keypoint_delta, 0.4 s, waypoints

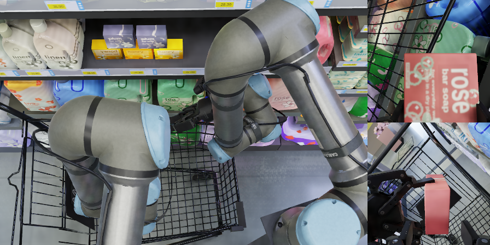R -61 1174 441, -88 44 -19, 18 68 71, 61. L -139 1207 432, -11 65 75, -35 -73 59, 76. Camera 920, -1 93 36, 100 2 0

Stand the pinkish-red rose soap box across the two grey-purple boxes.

R458527490499494496500501503 L501499500514529476486471523
